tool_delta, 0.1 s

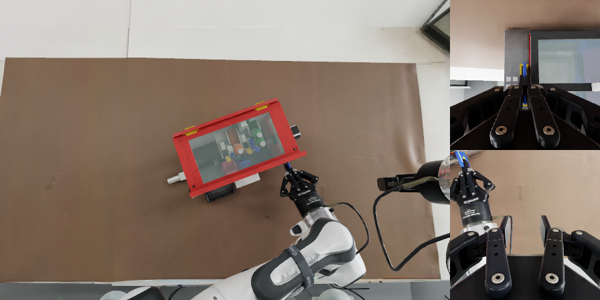R 382 549 6, 0 100 0, 100 0 6, 40. L 219 796 58, -30 49 82, -94 -1 -34, 4. Camera 890, 2 99 14, 100 -2 0

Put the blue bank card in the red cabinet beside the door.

R500500500500500500499 L500500500500500500524
